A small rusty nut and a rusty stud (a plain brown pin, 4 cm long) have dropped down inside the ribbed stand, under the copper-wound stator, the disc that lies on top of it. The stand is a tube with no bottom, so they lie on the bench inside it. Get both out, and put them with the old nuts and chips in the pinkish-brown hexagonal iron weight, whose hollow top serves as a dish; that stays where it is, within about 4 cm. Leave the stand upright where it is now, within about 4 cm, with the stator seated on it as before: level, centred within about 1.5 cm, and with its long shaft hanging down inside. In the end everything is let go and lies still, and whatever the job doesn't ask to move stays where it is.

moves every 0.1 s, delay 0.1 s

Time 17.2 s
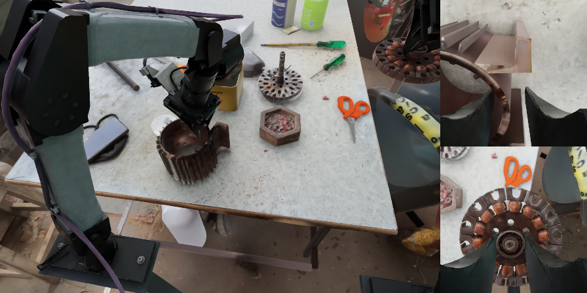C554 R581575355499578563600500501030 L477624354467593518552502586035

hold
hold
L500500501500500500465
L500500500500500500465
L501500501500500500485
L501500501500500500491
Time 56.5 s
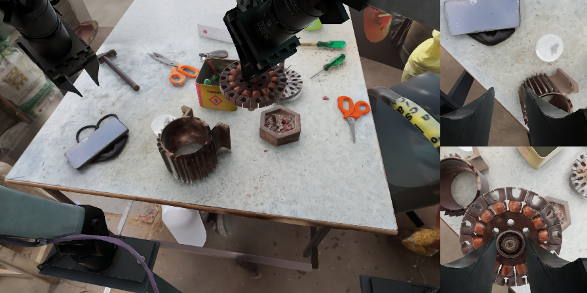C554 R505578349457573553578500563030 L423583350474589538574493567035

R416480492508484508490 L470490497496520506500
R423494493506485506490 L485494499497515503500
R432508492504486504490 L495498502498510501500
R457530497500491499490 L501501503499507500500
R476545501498495496490 L502502503499504499500
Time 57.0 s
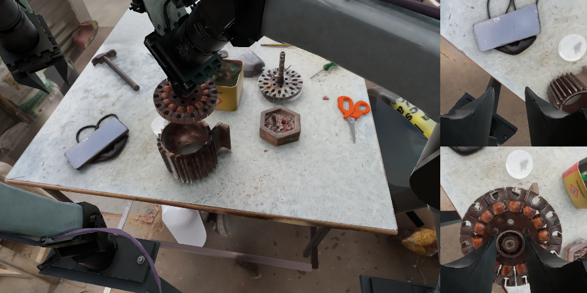C554 R475583345445571544564501577030 L413580348474588539584501554035

R491542503499498496490 L502502503
R499536504500499497490 L502502504
R502531503 L501502504
R502527502500500498490 L500502503
R503521501 L500502503
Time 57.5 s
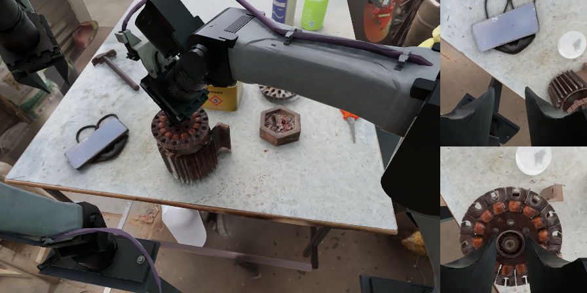C554 R470602345447575540561501579030 L413580348476589539586501551035

R503517501500500499490 L500502502
R503515502500500499490 L500501502
R503513502500500498490
R502508502
R502505502
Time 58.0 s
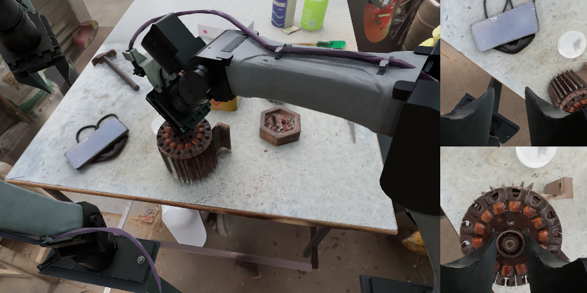C554 R470609344448576539561501579030 L413580348476589539586501551035

R502503502
R502503502
R502503502
R502503501
R503503501
